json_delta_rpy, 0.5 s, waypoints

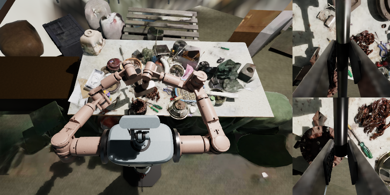R 427 -14 199, 14 6 -99, 42 -91 0, 18. L 538 39 200, 19 -14 -97, 40 -89 21, 18. Camera -154 -8 1279, 46 -3 -89, -2 -100 2

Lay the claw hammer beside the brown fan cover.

{"right": {"position": {"x": 0.1, "y": 0.7, "z": 0.8}, "rotation": {"roll": 0.0, "pitch": -0.1, "yaw": 1.2}, "grip": 0.46}, "left": {"position": {"x": 0.3, "y": -0.6, "z": -0.3}, "grip": 0.00}}
